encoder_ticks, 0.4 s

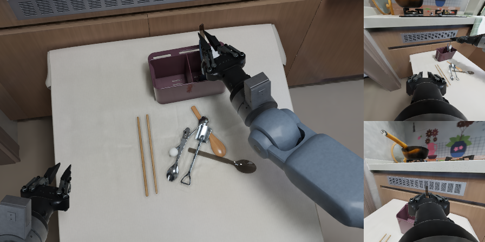R joints -40 69 -18 68 33 10 13, 651 -63 199, 92 33 -22, 34 -94 0, 11. L joints 17 -16 75 -111 -70 -14 -28, 397 264 176, 73 -23 -65, -30 -95 0, 22. Camera 106 60 1154, 34 -5 -94, -14 -99 0
1590,2829,1842,2823,2424,2162,2197,11,2238,1868,2903,787,1252,1885,1724,22

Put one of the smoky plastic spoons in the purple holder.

1594,2868,1834,2710,2414,2232,2171,0,2238,1868,2903,787,1252,1885,1724,22
